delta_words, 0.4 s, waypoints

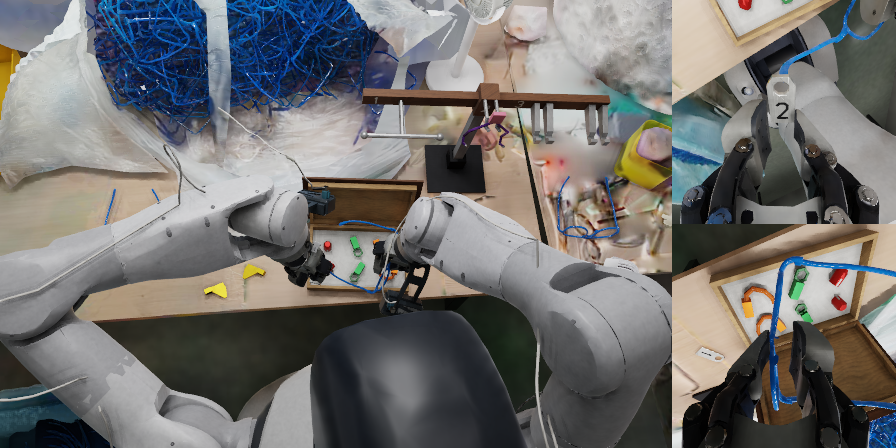R 100 1025 289, -27 96 4, -94 -27 22, 17. L -33 957 247, 26 96 -12, 90 -29 -32, 20. Camera 1144, 0 94 34, 100 0 0

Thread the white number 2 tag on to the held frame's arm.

R away 1 tipaway 0 close 17 L right 4 down 6 near 2 tipaway 1 tipleft 1 close 20
